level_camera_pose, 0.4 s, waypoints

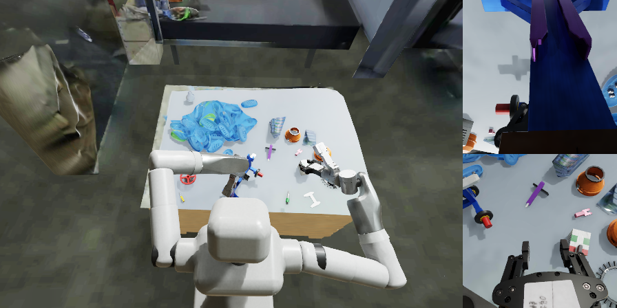R 356 1006 549, -36 64 67, 88 0 47, 40. L 63 1156 553, 14 96 22, -85 0 53, 14. Camera 1243, 1 86 51, 100 -1 0
R589751387464564567588500547040 L516789388514596522415500553014

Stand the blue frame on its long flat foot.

L514790390520596517434500575000
